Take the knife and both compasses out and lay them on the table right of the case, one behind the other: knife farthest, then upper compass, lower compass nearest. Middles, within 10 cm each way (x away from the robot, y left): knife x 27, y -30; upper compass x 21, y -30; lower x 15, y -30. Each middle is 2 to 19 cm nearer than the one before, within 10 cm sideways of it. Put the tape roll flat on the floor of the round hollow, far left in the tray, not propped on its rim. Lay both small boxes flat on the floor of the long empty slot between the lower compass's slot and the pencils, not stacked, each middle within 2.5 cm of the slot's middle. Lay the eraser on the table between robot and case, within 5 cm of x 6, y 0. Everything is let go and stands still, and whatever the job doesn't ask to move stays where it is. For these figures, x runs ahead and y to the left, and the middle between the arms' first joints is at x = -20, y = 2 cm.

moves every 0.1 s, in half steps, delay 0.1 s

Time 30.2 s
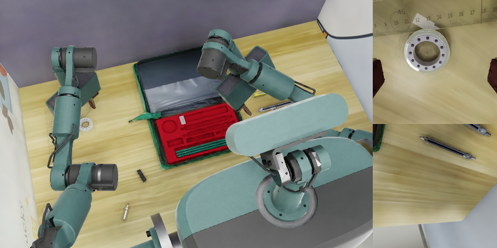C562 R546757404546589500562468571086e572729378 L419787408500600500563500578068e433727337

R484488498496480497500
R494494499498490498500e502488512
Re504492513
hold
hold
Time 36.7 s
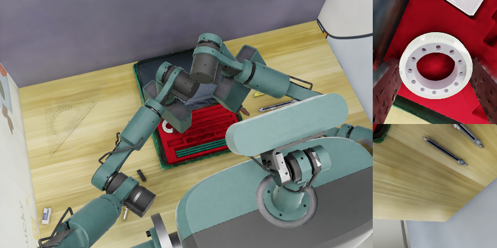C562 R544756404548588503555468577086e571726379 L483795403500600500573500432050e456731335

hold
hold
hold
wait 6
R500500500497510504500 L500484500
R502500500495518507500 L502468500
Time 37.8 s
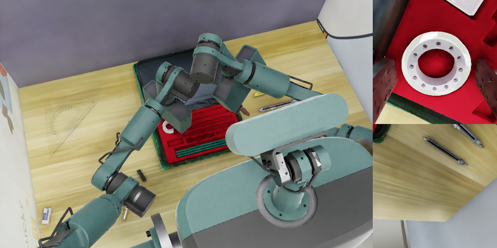C562 R544756404546589501557469576086e571726380 L483795403500600500573500432051e455732335

R506498501490534515500 L497458494500498500506
R508498501487550520500 L492452487500498498506
R508496501483560524500 L489466476500480498500
R508496501482564526500 L486482468500460500500
R508496503482566528500 L475492448500444500500
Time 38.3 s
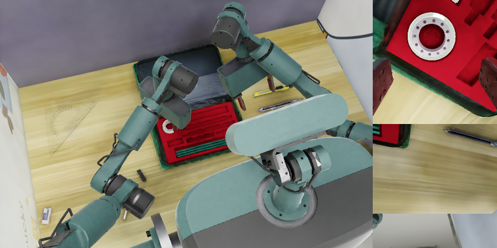C562 R545755404522594473590491542086e575729382 L481784399501600501582500443056e456735332

R508498503482564528500e537532511 L467498431500434500500
R510498503482564526500e538536505 L464502422498430500500
R510496503480564528500 L464500422498430500500
R508496503483556524500 L466502421498430500500
R504500501492526511500 L482502455500462500500
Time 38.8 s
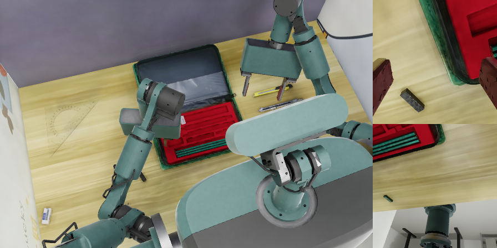C562 R548754405477587457597517483086e582736383 L471783380500600501600500507056e458748320

L496504485500492500500
Re509502505
Re507502505
hold
hold
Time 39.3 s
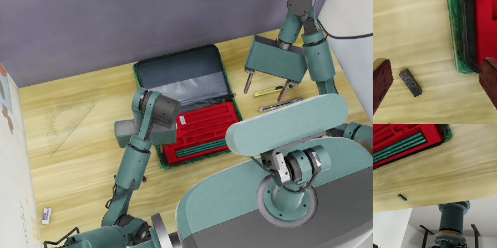C562 R547754405475587457596518480086e583738382 L470784378500600501599500511056e460750316

hold
hold
hold
hold
L497506494500492500469
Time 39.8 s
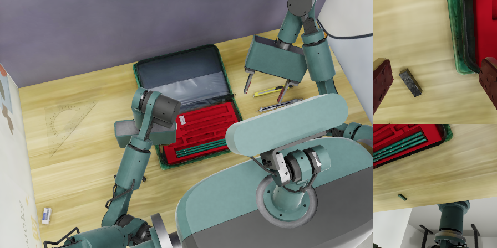C562 R547754405475587457596518480086e583738382 L470784378500600501599500511056e460751315

L494512487500486500469
L486526470498472498483
L481536459498460498500
L480540453500458500500
L479540451500458500500
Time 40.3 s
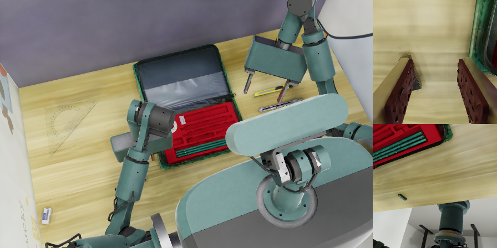C562 R547754405475587457596518480086e583738382 L467790370501600501592499538027e462755308

L485538464498468500500
L491536477498480500500
L495528489500490500500
L499522496
L500512498
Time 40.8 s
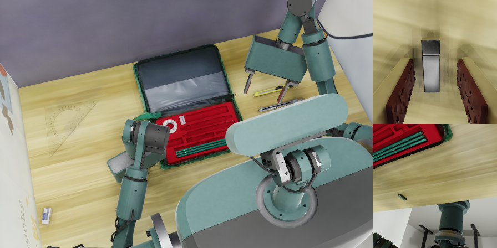C562 R547754405475587457596518480086e583738382 L464798365501600501584499553027e463759299

L500504500
L498500500
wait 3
L500498500
L500496500
L500498500500500500480
L500500500500500500480
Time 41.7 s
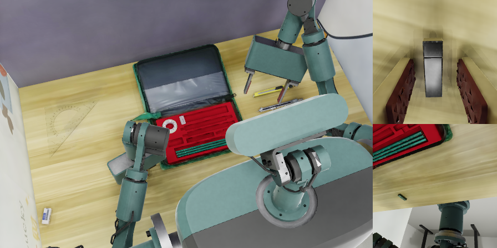C562 R547754405475587457596518481086e583738382 L464799364501600501584499554013e463760298

L500500500500500500493
hold
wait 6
L500486500
L500472500
L502450502
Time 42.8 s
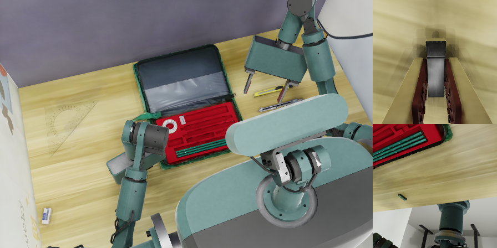C562 R547754405475587457596518481086e583738382 L464796364501600500584499554010e464759300

L504432503
L513444510500510500491
L518466515500518500491
L533482525500540500491
L546492533500558500491
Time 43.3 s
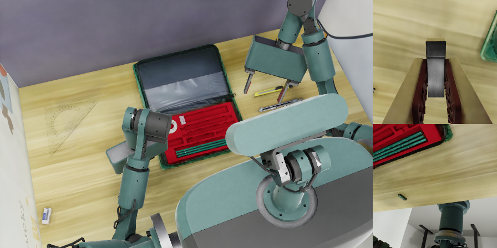C562 R547754405475587457596518481086e583738382 L468784367500600500592500540010e465754308

L555496538500564500491
L561498543500568500491
L562498545500570500491
L562498545502570500491
L561498543502570498491
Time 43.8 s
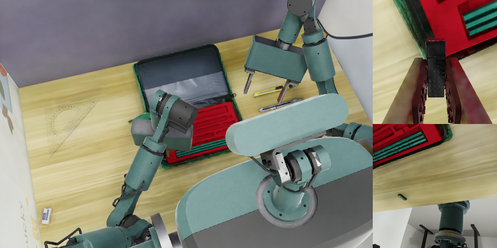C562 R547754405475587457596518481086e583738382 L484784378500600500597500475010e463747318

L563498543500570500491
L562496545500568500491
L564496545500570500491
L561496543500568500491
L561496543502566500491
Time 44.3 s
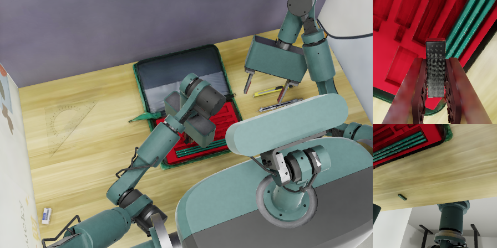C562 R547754405475587457596518481086e583738382 L501784390500600499560499420010e464736330

L546502535502554500491
L531508522500544500491
L524522517500526500491e528480504
L516540512500508500491e529492496
L511534506
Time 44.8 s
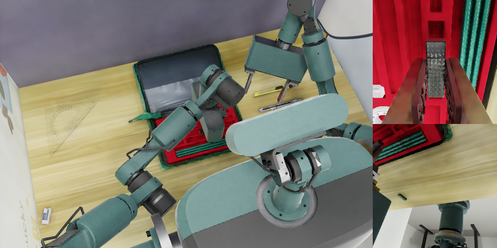C562 R547754405475587457596518481086e583738382 L511789396500600500529500404010e470726335

L504528501
L500516498
L500504498
hold
hold
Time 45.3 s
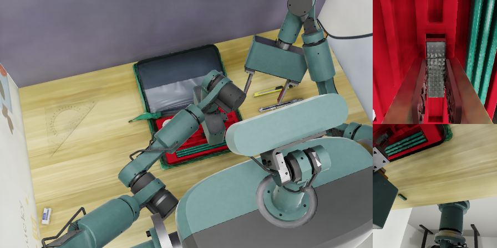C562 R547754405475587457596518481086e583738382 L511793396500600500529500404010e471727334

hold
L498506502
L500512502
L498516500
L494516499
L496508499
L498502500
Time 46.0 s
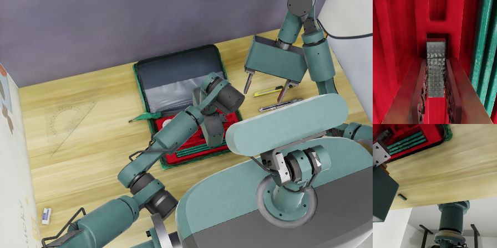C562 R547754405475587457596518481086e583738382 L511796396500600500529500404010e471727334

hold
hold
L500500500500500500514
L500500498500500500507
hold
hold
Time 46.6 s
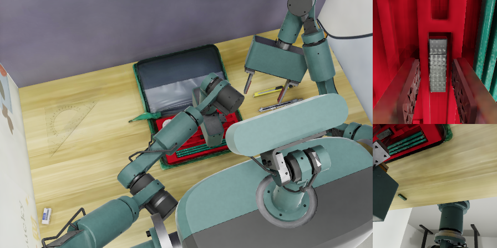C562 R547754405475587457596518481086e583738382 L511795396500600500529500404018e470727334

hold
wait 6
L500486500
L500472500
L499454494
L496442487
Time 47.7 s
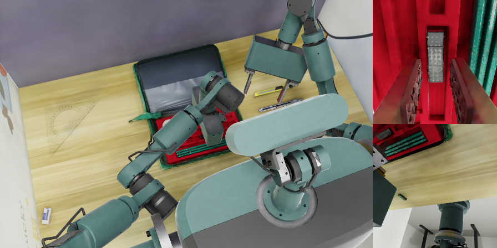C562 R547754405475587457596518481086e583738382 L510790395500600500529500404017e469729333

L493458475497516494539
L491476464495530489539
L485488435492544483525e475558462
L478496410491556477506e469572449
L472504397489558476500
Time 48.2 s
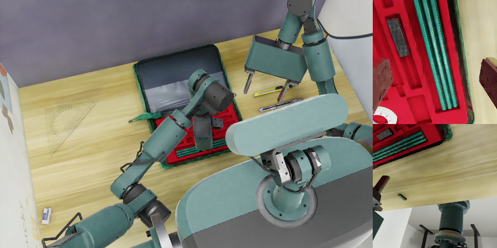C562 R547754405475587457596518481086e583738382 L507783382512599494495494400057e463738328

L474502395489560476500
L472502395489560476500
L470502395487562476500
L470502395487562476500
L472502397489560476500e476534456
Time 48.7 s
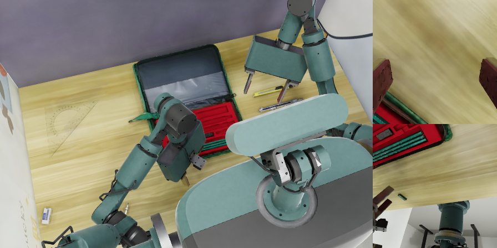C562 R547754405475587457596518481086e583738382 L499783354524593472439492421057e452751317

L473502405491554479500e482530457
L475502414491548481500
L484512439494536485500
L489522464495522491500
L494524483498510498500
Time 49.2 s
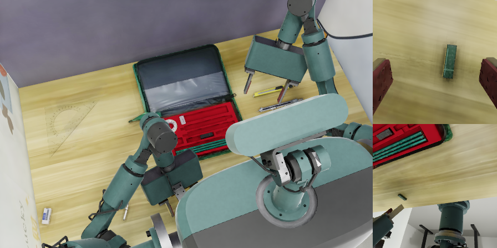C562 R547754405475587457596518481086e583738382 L494785335524587457413500451057e447757309

L499524496
L500516500e508506489
Le511504493
hold
hold
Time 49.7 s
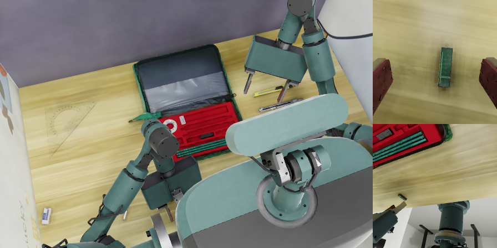C562 R547754405475587457596518481086e583738382 L494788334523587457412500453057e447758307

hold
L497510494500504500469
L495520491500510500469
L491534489500514500483
L492544487500514500500
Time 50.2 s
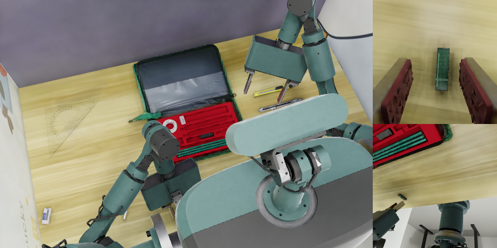C562 R547754405475587457596518481086e583738382 L493792333521587455409501459028e446759306

L495534491498508500500e508508483
L498522498e516508484
L500510500
hold
hold
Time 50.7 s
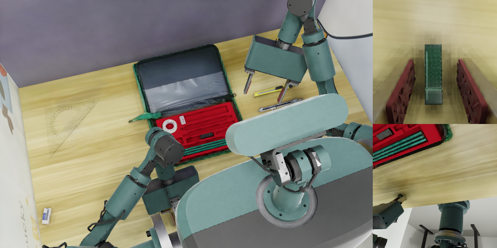C562 R547754405475587457596518481086e583738382 L492798331519587454407500462027e446760303

hold
L502500500502500500480
L500500500500500500480
L500500500500500500493
hold
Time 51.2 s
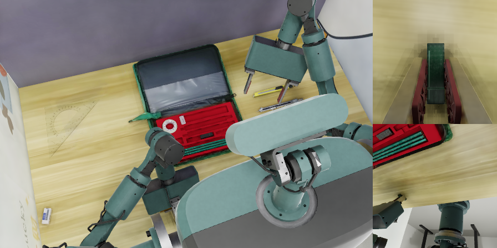C562 R547754405475587457596518481086e583738382 L492798331519587454407500462010e446760304

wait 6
L500488500
L500476500
L500452502
L501432504
L504446515500492500491e528488518
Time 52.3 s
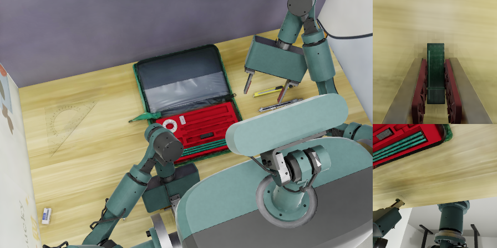C562 R547754405475587457596518481086e583738382 L492789331518587454407500462010e449759305

L505464525500484500491
L509480550500464500491
L512492574500446500491
L514496591500438500491
L515498599500434500491
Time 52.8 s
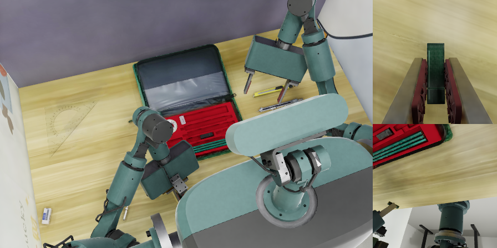C562 R547754405475587457596518481086e583738382 L495783347535587464428500430010e454756310

L514498601502432498491
L516498603502432500491
L514500601500434500491
L514498601500434498491e517488510
L513500599500434500491
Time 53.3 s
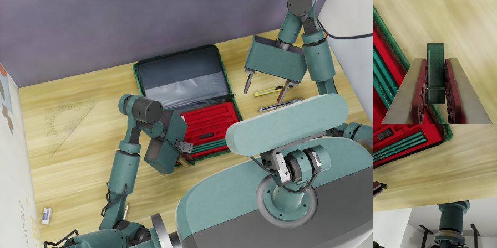C562 R547754405475587457596518481086e583738382 L499783375550586493486500401010e459752313

L513500595502436500491
L511506570502450500491
L506512545500462500491
L504530529500478500491
L503548519
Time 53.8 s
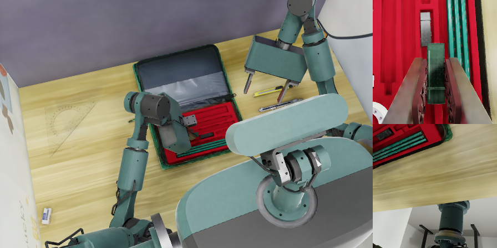C562 R547754405475587457596518481086e583738382 L501786392548586515528500404010e464751313

L501542508
L500528502
L500514500
L500504500
hold
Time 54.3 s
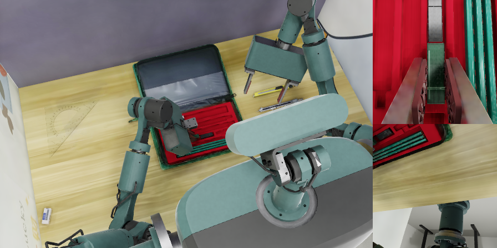C562 R547754405475587457596518481086e583738382 L501793393548587515529500404010e464752312

hold
L504500501
L510502501
L504508501
L498512498
L498508498
hold
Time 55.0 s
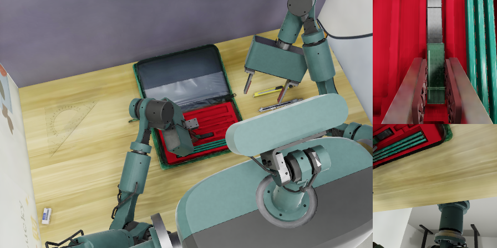C562 R547754405475587457596518481086e583738382 L502794393548586515529500404010e464752312

hold
hold
L500500500500500500514
L500500500500500500507
hold
